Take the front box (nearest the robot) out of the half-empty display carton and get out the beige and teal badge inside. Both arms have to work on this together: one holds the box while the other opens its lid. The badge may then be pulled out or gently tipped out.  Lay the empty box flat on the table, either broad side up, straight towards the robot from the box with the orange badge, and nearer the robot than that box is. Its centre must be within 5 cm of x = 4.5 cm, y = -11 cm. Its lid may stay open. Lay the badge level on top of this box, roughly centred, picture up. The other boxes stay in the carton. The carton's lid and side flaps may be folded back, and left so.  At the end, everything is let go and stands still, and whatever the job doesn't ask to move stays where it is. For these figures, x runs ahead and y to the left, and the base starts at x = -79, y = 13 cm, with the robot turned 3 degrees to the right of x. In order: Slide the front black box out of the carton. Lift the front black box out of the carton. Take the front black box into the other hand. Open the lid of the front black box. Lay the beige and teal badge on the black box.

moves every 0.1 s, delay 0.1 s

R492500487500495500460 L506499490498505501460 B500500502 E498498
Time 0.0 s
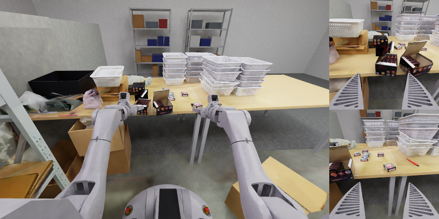C531 R566612441501543590600501499119e556592284 L453610442500540592600498501119e441591285 E500530

R484500474499490499460 L514499479497511502460
R480502468498487499460 L515499475496513502460
R480502467498487499460 L513501474495513502460
R481502467499488499460 L514500474496513502467
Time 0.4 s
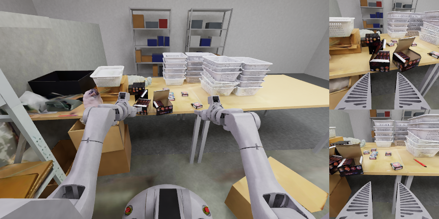C531 R560611432489543589599501512055e561595279 L458609435512544589599499487055e434591283 E500530

R480503467499488499460 L514500474496513503492
R480504466498487499473 L514501474496513503500
R480503466498487499492 L513500474496513503500
R482502468499488499500 L514500474496513503500
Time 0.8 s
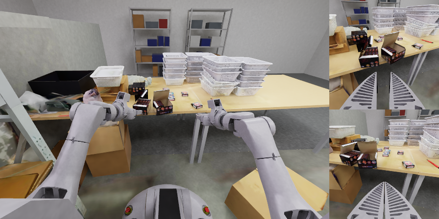C531 R551611419473545585595500530000e570598271 L464609424527549583595501469033e424588281 E500530

R483502468499488499500 L514500474495513502500
R482501467499488499500 L514499474495513502500
R482500468499488498500 L512498475496512503500
R482500468499487499500 L512498474496513503500
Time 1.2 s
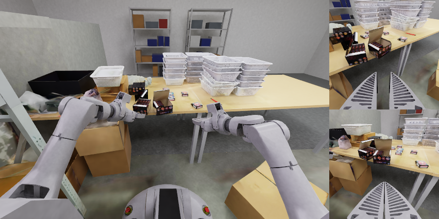C531 R543611406460546579589500546000e579598265 L471609414540555573588500452033e414582281 E500530

R482500468499487499500 L512498473496513503500
R483500468499488499500 L510498474497512503500
R481499468499488499500 L509499473497511505500
R481499468499488499500 L507499471497511508500e478474504
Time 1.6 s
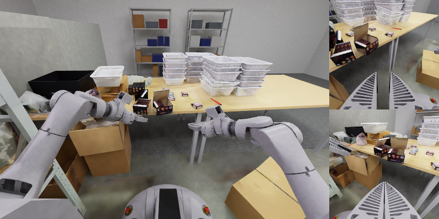C531 R536611393447548570579500561000e587597260 L476608403550560563578501437033e406575281 E500530

R482499468499488499500 L506498471497510509500e479471506
R482500468500487499500 L501497472497509510500
R481499467500487499500 L501497472498509511500
R481499468499488499500 L502496471498509510500
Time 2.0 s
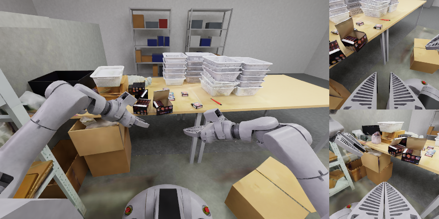C531 R528611380436549559567499574000e594596257 L479608391550569552568507427033e399565283 E500530

R481499468499488499500 L503496470497509509500
R480499467499487499500 L503497470497510509500
R479500467499487499500 L498495474499509511500
R479500467499487500500 L498494474499508511500e485448507
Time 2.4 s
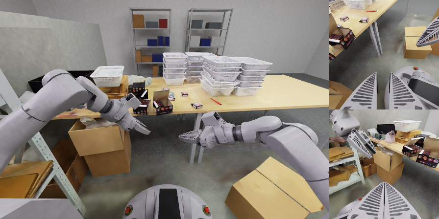C531 R521610368428551547554499584000e599593255 L482608377548578541555510417033e393552285 E500530

R480500467499487500500 L496492478499508510500
R482500471499489499500 L496491483500507509500
R487500479499492499500 L499492487500505506500
R493499489500496500500 L498491491501504505500
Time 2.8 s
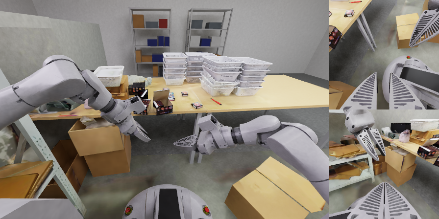C531 R514610357422552534540500592000e602591255 L482608366542584533544513411033e390536289 E500530

R497498496 L499495489500504505500
R498499498 L500496489500504505500
R498499498 L499494494501503504500
R499499498 L499494495501503503500
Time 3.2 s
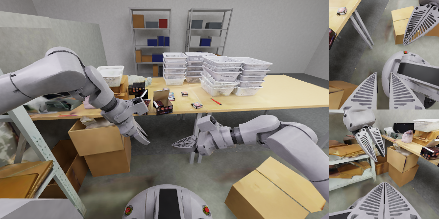C531 R513610355421552533538500592000e603591255 L482607361539587530537514408033e389528291 E500530

R499500498 L500496495500502502500
L500498493499502502500
L500498494500502502500
L500498495500502502500
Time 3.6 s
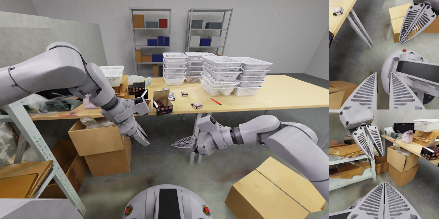C531 R513610355421552533538500592000e603591255 L483606359537589528534515407033e390524292 E500530

L500499495499502502500e501486503
L500498498e501488502
L500494504
L500498503
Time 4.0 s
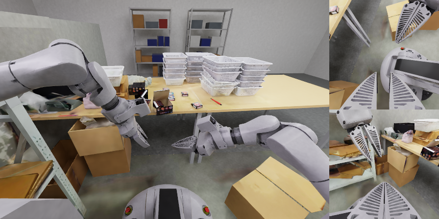C531 R513610355421552532538500592000e603591255 L483606357536590526531515406033e390520293 E500530

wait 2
B505500501
B510500501
B515500501
B519500500
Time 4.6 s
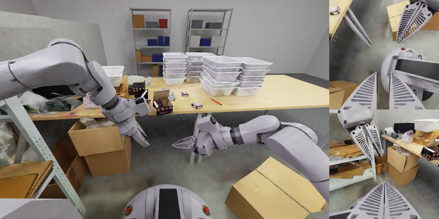C531 R513610355421552532538500593000e603591255 L482606357536590526532515406033e390520293 E500530

B521500500
B521500500
B522500500
B522500500
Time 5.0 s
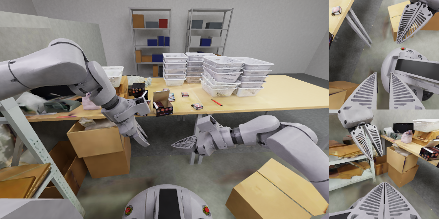C531 R508610355421552532538500592000e599591254 L478606357536590526531515406033e386520293 E500530

B522500500
B522500501
B522500500
B522500500
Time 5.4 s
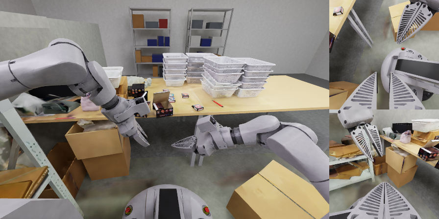C530 R510610355420552531537500593000e601591256 L480606357535590527533515407033e388520292 E500530

B522500500
B522500500
B522500500
B522500500
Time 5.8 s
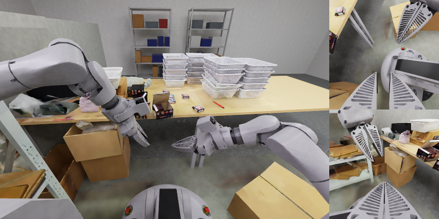C531 R510611355421552532538500593000e601592255 L480606358536590527532515406033e388520293 E500530

B522500500
B522500500
B522500500
B522500500
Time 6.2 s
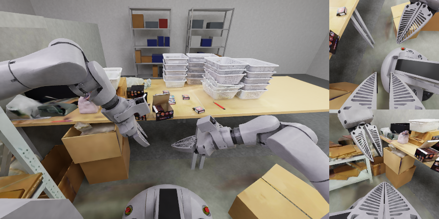C531 R511610355420552531537500593000e602591257 L480606357535590527533515407033e389520292 E500530

B522500500
B522500500
B522500500
B522500500
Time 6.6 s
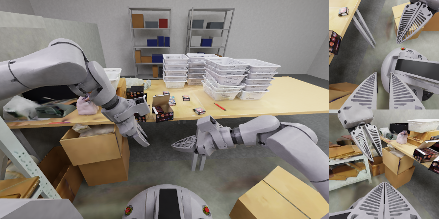C531 R509611356421552532538500593000e599592256 L479607358536590527532515406033e386521294 E500530

B522500500
B522500500
B522500500
B522500500
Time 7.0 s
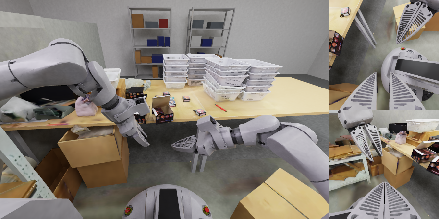C531 R511612353421552532538500593000e601593253 L481607355536590527532515406033e388521291 E500530

B522500500
B522500500
B522500500
B522500500
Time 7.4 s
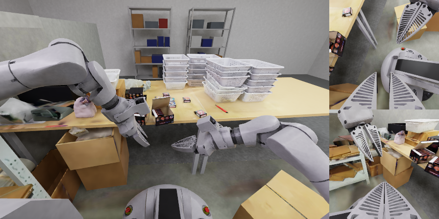C531 R513612355421552533539500592000e602593254 L483607357536590526531515406033e390521294 E500530

B522500500
B522500500
B522500500
B522500500
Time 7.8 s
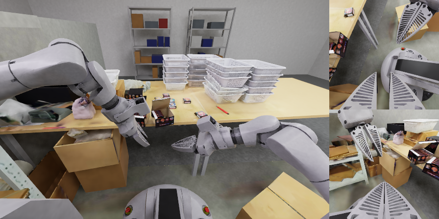C530 R508611358421552532538500593000e598592258 L478607360536590527532515406033e385521296 E500530

B522500500
B522500500
B522500500
B522500500
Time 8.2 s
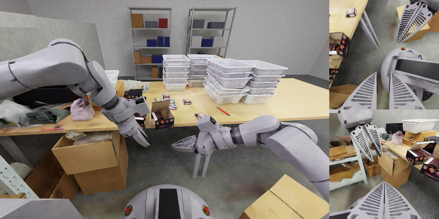C530 R511611356421552532537500593000e602592257 L481607358535590527532515407033e389521293 E500530

B522500500
B522500500
B522500500
B522500500
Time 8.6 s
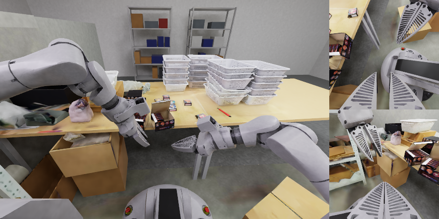C530 R510609356421552532538500592000e601590256 L480605358536590526531515406033e388518294 E500530

B522500500
B522500501
B522500500
B522500500
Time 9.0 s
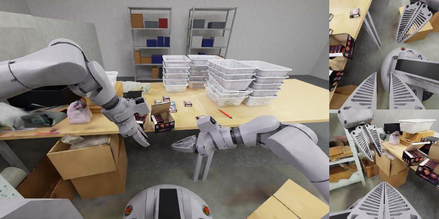C531 R508613355421552533539500592000e597594254 L478609358536590526530515406033e385523295 E500530

B522500500
B522500500
B522500500
B522500500
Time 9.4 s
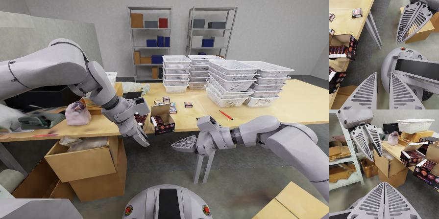C531 R508613353421552533539500592000e598594252 L478609356536590526531515406033e385523292 E500530

B521500500
B522500500
B522500500
B522500500
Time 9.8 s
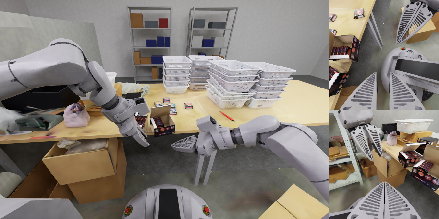C530 R509610357421552532538500593000e600591257 L479606359536590527532515406033e387520294 E500530

B522500500
B522500500
B522500500
B522500500
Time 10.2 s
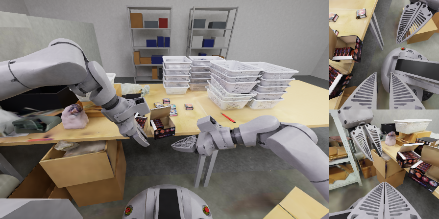C531 R513608351421552533539500592000e602589250 L483604354536590526531515406033e390518291 E500530

B522500500
B522500500
B522500500
B522500500
